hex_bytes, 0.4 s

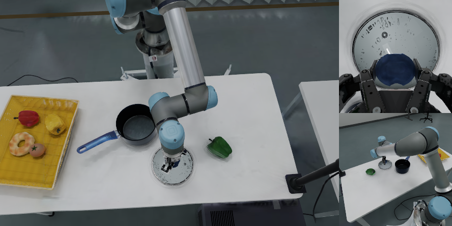R -5 976 272, 0 100 -1, -46 0 -89, 63. Camera 1022, -2 89 45, 100 2 0

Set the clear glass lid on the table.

7F88017F98077FB80011C
